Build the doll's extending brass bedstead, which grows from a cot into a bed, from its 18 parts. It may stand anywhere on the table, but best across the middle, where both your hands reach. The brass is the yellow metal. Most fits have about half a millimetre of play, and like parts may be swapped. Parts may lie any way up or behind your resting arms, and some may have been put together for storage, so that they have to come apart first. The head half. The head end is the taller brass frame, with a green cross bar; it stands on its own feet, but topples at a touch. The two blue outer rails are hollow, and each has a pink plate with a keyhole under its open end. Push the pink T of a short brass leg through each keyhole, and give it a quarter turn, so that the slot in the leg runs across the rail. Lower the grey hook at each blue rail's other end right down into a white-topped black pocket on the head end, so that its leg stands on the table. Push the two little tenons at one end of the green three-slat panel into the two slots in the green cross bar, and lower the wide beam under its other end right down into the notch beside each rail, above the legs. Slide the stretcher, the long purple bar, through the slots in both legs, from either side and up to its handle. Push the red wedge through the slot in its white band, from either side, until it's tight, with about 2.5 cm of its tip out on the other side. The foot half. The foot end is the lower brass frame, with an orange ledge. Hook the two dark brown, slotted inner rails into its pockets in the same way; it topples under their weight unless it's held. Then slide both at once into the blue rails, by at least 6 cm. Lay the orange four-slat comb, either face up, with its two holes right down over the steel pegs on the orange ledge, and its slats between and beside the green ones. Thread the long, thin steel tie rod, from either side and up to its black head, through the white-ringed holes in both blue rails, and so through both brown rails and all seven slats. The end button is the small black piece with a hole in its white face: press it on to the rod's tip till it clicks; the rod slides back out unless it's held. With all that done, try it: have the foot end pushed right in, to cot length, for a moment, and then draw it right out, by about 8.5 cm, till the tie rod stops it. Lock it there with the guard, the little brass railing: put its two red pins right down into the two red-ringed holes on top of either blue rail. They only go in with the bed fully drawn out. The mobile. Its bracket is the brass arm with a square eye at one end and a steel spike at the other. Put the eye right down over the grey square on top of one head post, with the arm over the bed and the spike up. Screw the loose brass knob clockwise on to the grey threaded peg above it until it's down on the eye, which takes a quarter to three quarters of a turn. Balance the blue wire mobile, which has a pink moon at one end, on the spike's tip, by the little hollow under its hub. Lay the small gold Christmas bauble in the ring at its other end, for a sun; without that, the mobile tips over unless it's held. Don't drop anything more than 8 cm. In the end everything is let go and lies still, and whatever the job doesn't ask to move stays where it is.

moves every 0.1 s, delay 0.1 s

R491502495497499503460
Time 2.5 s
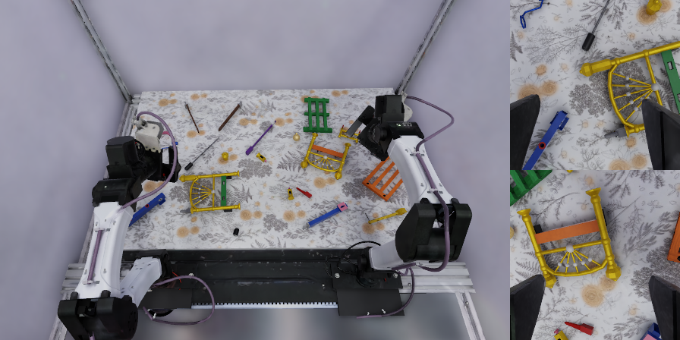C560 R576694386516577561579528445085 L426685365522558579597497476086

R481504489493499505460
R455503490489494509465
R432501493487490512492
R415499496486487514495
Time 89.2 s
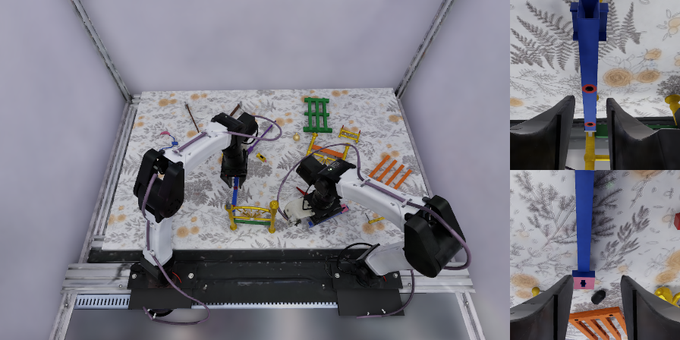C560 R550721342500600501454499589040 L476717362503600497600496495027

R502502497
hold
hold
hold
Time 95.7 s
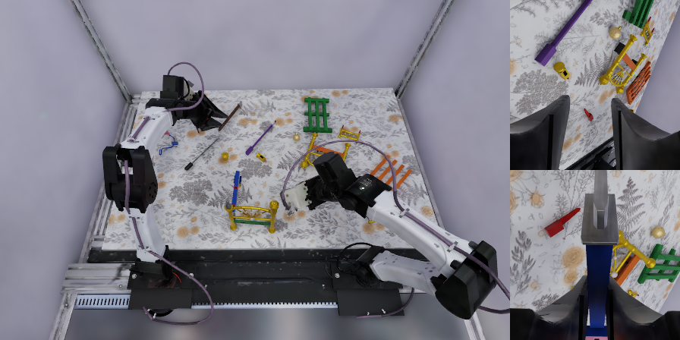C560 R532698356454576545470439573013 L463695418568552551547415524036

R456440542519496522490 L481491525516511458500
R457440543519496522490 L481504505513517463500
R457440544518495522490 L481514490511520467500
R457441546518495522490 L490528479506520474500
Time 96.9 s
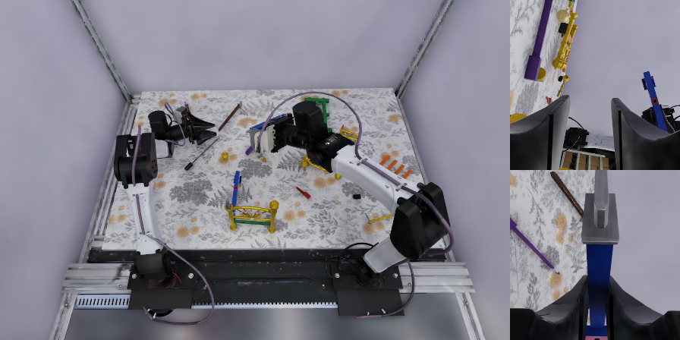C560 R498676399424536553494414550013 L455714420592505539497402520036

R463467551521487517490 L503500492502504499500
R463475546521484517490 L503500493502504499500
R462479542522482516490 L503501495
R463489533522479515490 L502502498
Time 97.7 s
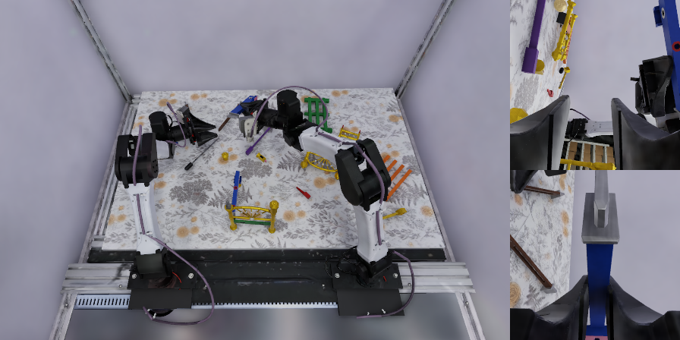C560 R477693421405513530498407536013 L456714417594503535497402518036

R465514479521469511490
R470517472521469511490
R474518468521469510490
R482521470519472509490
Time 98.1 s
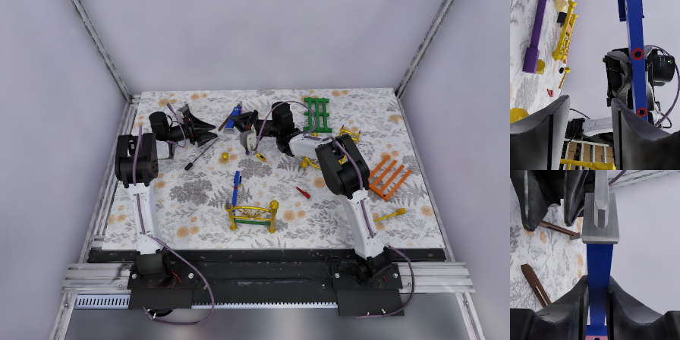C560 R469708417400505505496404529013 L456714417594503535497402518036

R487524472517476508490
R492514478514483506490
R495503485512489505490
R497489490511493505490
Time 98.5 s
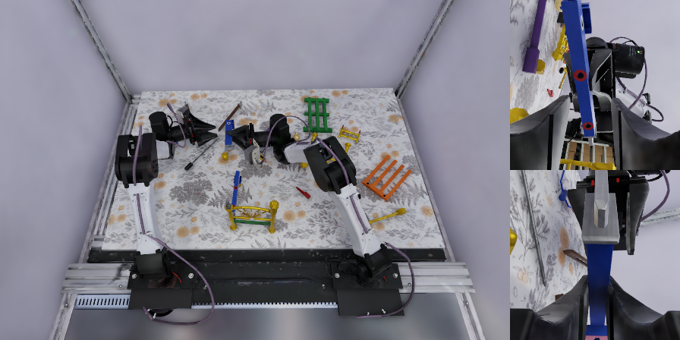C560 R467719413400503492495403525013 L456714417594503535497402518036

R497480494511495505490
R497482495510496505490
R498486495508497504490
R498489496507498503490
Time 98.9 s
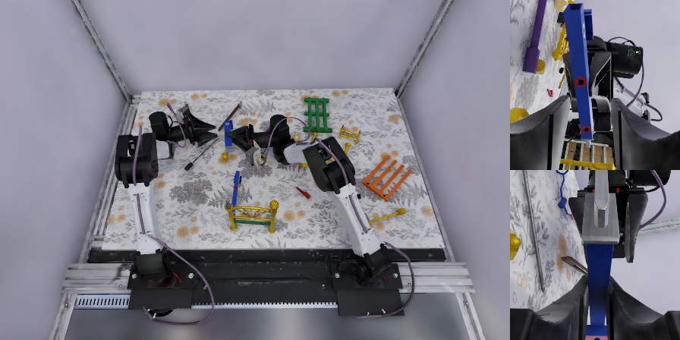C560 R466716412401501489496402521013 L456714417594503535497402519036

R498490496506498503490
R498492496505498502490
R499493497504499502490
R499496498
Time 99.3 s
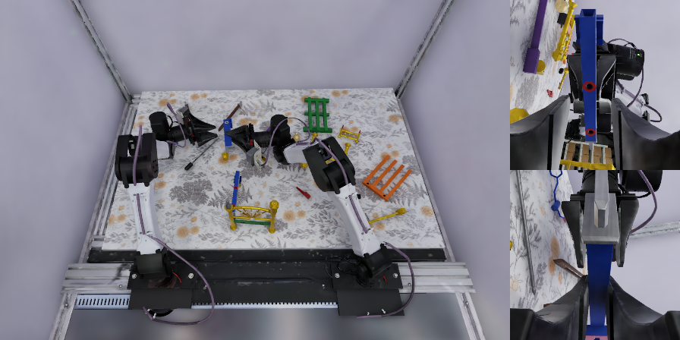C560 R466714411401500488498401517013 L456714418593504535497402519036

R499497499
hold
hold
hold
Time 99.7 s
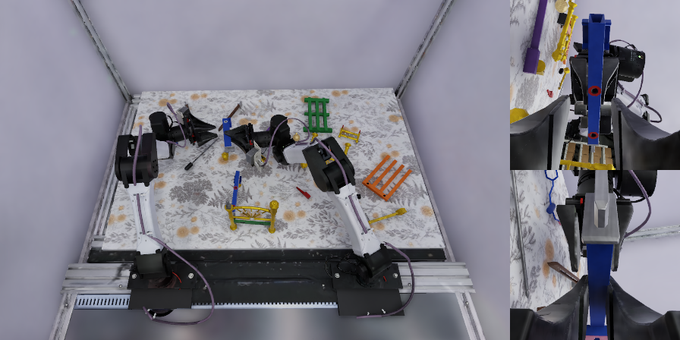C560 R465713411401499487499401515013 L456714418593504536497402519036

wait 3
L503500502500499500500
L506500504500498501500
L513499505
L519498505
L521497504
L516497503
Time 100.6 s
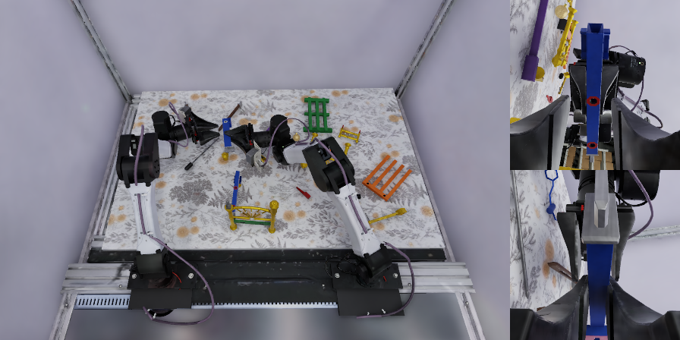C560 R465713411401499487499401515013 L460714419593504537497402519036

L512498503
L509499504500500500500
L509499504
L510500504
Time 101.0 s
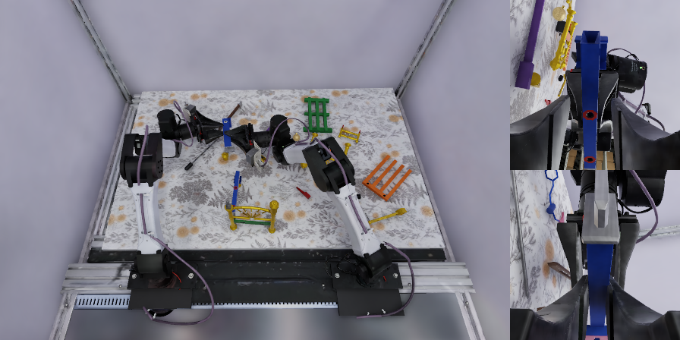C560 R465713411401499487499401515013 L463714420593504537498402518036

L510500501
L510500501
L510500501500501500500
L507500501
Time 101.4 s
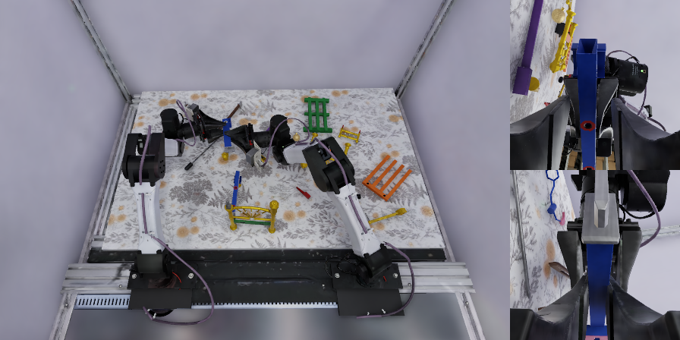C560 R465713411401499487499401516013 L466714421593504536498402518036

L505500500
L503500500
hold
hold
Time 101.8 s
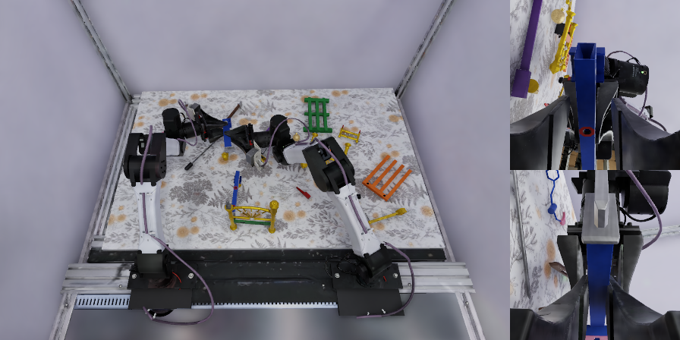C560 R465714411401499487499401516013 L466714421593504536498402518036

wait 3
L501500499500500500464
L500500500500500500464
L499500500500500500475
L499499500500500500488
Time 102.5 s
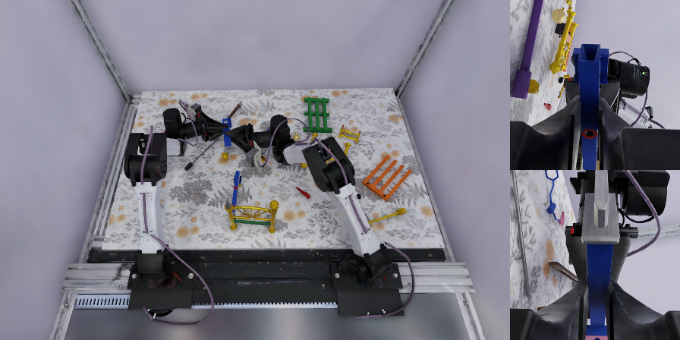C560 R465713411401499487499401515013 L467714421593505536498402518013

L499499500500500500488
L499499500500500500488
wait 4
R500501500500500500514
R500501500500500500512
R500501500500500500511
hold
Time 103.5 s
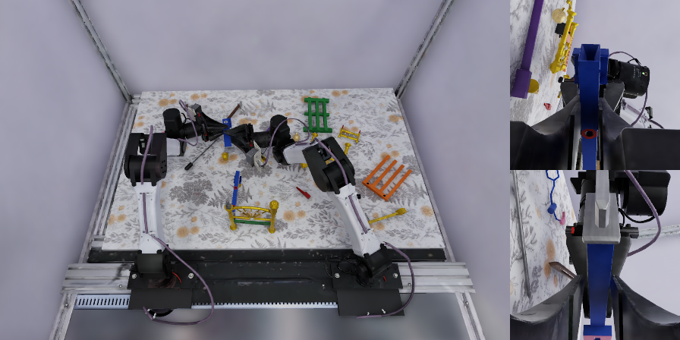C560 R465714411401499487499401516024 L467714421593505535498402519013

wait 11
R505499501
R510498502501499500500
R520500504499500500500
R526500505498500499500
R533502515487506497500
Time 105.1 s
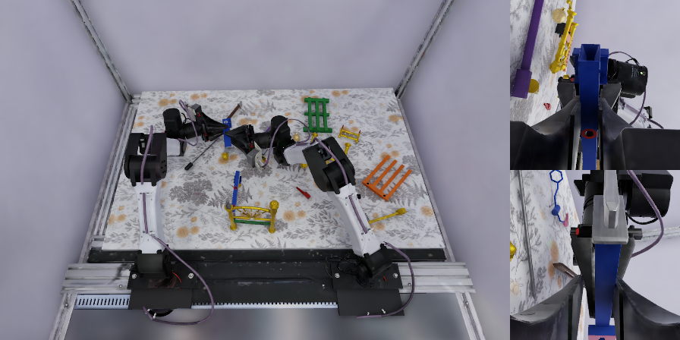C560 R468715411401500487498401517024 L467714421594505535498402519013

R536505523476512494500
R528505525465517491500 L499498500
R517504522459520490500 L499498500
R509502517457522490513 L499498500
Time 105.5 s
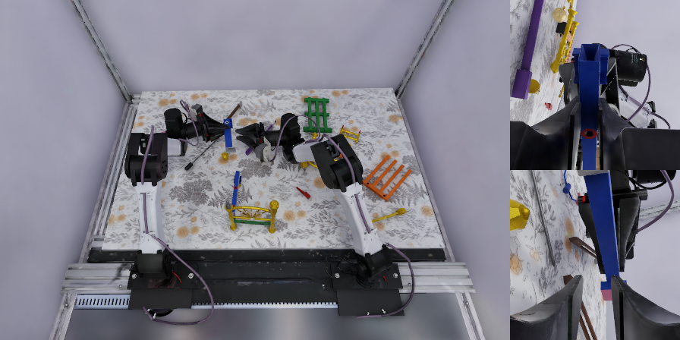C560 R477717416400504498495408540025 L468714421594505535498402519013

R507501514457524489513
R508506508456525489510
R510512503456526488500
R514516497456527487500
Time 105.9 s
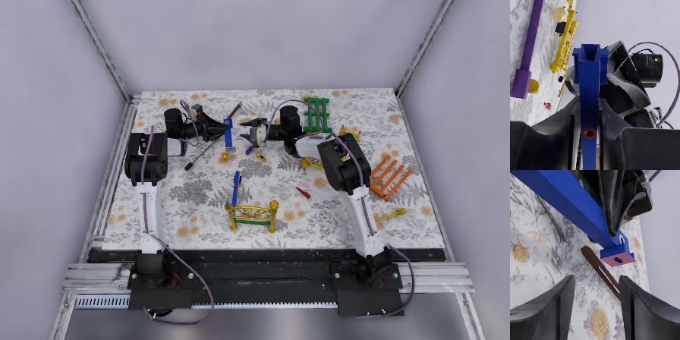C560 R480717419403518518501433575037 L468714421594505535498402519013

R517518494456528487500
R521518488458530486500
R524517484459531486500
R528516478461532485500
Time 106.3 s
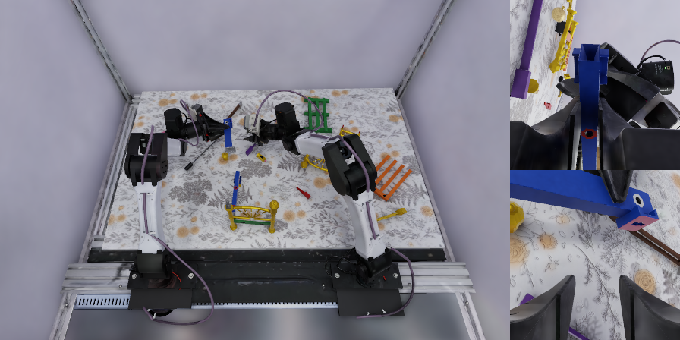C560 R484721416412537530515461591037 L467714421594505535498402519013

R531514474463533484500
R537513469465534483500
R540512465466535482500
R543509462470535481500
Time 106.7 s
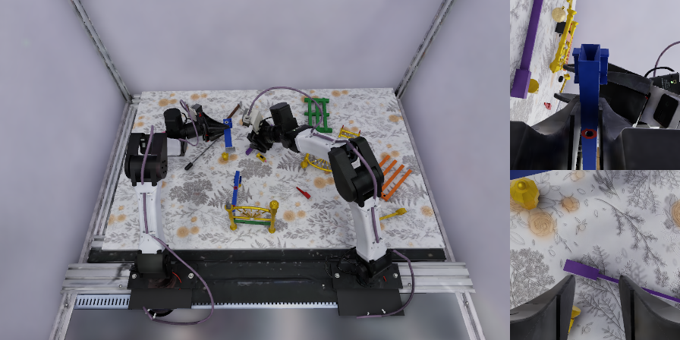C560 R493723406432563538542490590037 L467714421594505535498402519013

R544508461472535480500
R533505468480528483500
R523502476486521487500
R513499487493513492500
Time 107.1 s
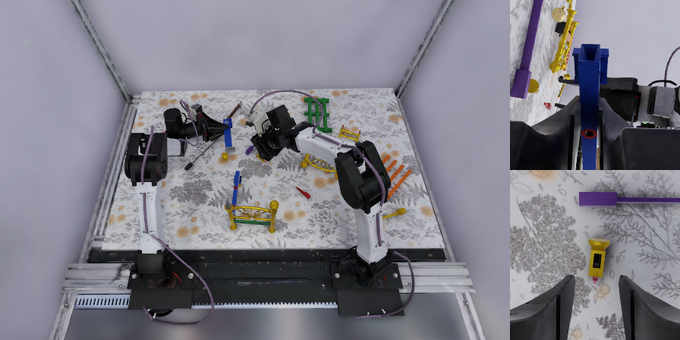C560 R501725397452579538562499579037 L467714421594505535498402519013

R507495495497508496500
R503490501501504498500
R501488503502502499500
R499487504503501500500
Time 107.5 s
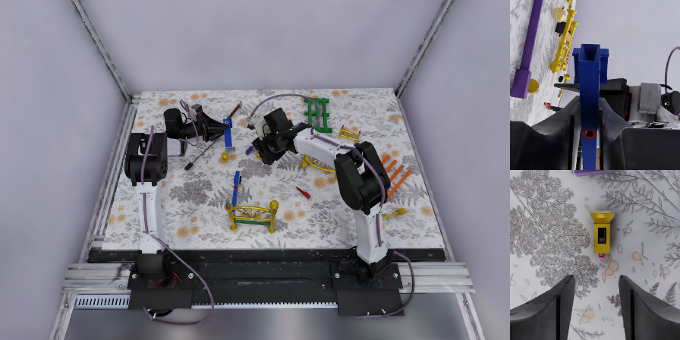C560 R503727394458583537566500575037 L467714421594505535498402519013

R498487504503500501500
R497487504503500501500
R496487504503500501500
R496490504
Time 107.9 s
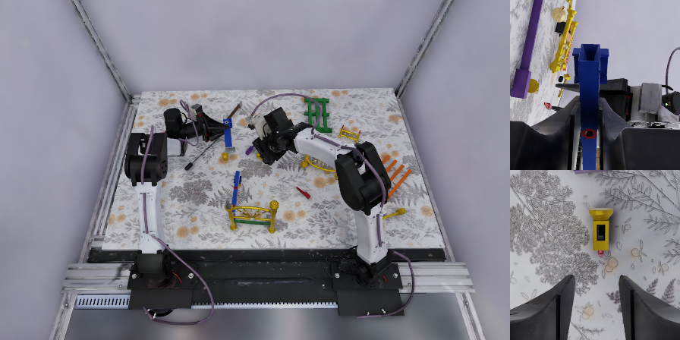C560 R503725394458582538567499575037 L467714421594505535498402519013

R497495503
hold
R501502500
R501502500
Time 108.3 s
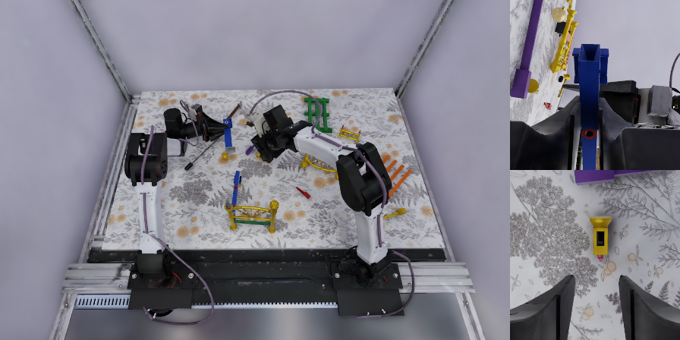C560 R502723395457581540567498575037 L467714421594505535498402519013

R501503500
R501503500
R501502500
R501502500
R501502500
R501502500
R501502500
R499505503
R497507506501500500500
R493514510
R490520513501499499500
R488525516
R490525513
R491524509
R490520508
